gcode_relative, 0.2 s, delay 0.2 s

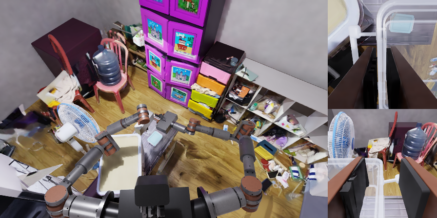R 559 0 445, 58 78 -24, 81 -59 0, 27. L 468 66 438, 4 1 -100, 81 -59 3, 7. Camera -94 -34 1548, 54 -2 -84, -5 -100 0

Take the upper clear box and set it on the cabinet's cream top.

T1 G91 G1 X-0.6 Y0.9 Z0.5 A0.3 B-0.2 C0.4 S0.0
T2 G91 G1 X-0.6 Y-0.1 Z0.0 A0.0 B0.0 C0.1 S0.0
